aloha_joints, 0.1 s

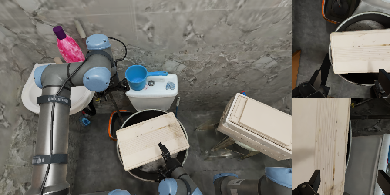R joints 1 -90 -136 -183 -43 130, 322 20 715, 72 46 -51, 44 26 86, 87. L joints -80 -95 -74 -109 91 -11, 496 257 993, -14 -1 -99, 34 -94 -4, 88. Camera 146 58 1649, 48 7 -87, 7 -100 -4
[-1.404, -1.654, -1.300, -1.898, 1.585, -0.195, 1.00, 0.021, -1.579, -2.367, -3.195, -0.750, 2.269, 0.99]

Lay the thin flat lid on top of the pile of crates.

[-1.404, -1.654, -1.300, -1.898, 1.585, -0.195, 1.00, 0.068, -1.656, -2.328, -3.357, -0.782, 2.463, 1.00]
